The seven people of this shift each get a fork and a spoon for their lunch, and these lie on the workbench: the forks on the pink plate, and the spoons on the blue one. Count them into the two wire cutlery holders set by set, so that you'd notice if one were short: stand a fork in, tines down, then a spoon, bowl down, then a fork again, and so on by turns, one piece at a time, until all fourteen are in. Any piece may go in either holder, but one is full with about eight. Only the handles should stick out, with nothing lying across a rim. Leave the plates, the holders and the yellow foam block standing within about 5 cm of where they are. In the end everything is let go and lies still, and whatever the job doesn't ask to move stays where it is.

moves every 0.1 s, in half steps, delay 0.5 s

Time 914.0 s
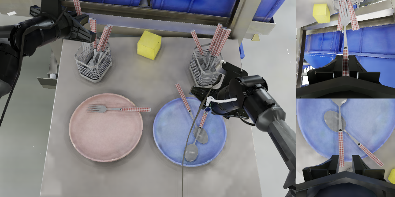C563 R552689342485595527409477534024 L466642381540556573412500548009

R497540507 L499560502
R496546509 L500586500
R494540513 L503598499
R494530513 L502598496
R494526513 L501594494
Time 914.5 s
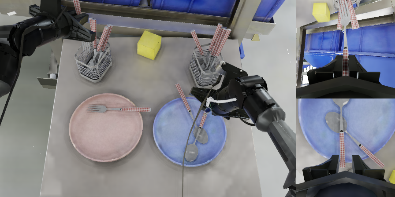C563 R552690342486596526409477534024 L466642381540555573412499548009

R495524511 L501592492
R496518509 L501576492
R494514508 L501568494
R494512508 L501568494495502502492
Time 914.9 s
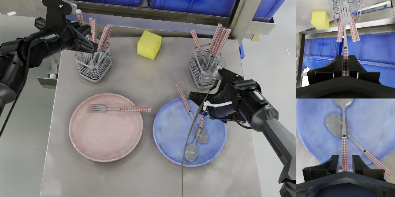C563 R552698342487596525409479534024 L466656381540555573412500548009

R494512508 L503560493493502501492
R494512508 L506550492491504500492
R495506507 L507538490491504500524
R495500507 L509532489491506500524
